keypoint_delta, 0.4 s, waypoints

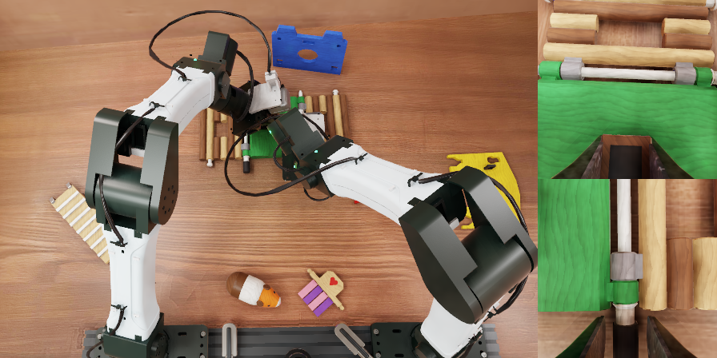R 49 766 309, -1 90 43, 100 0 2, 27. L -17 749 392, 67 74 2, 3 0 -100, 26. Camera 786, -4 94 33, 100 4 0

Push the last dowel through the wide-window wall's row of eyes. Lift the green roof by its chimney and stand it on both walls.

R512471492498501500507500500 L500500500499500526501500474
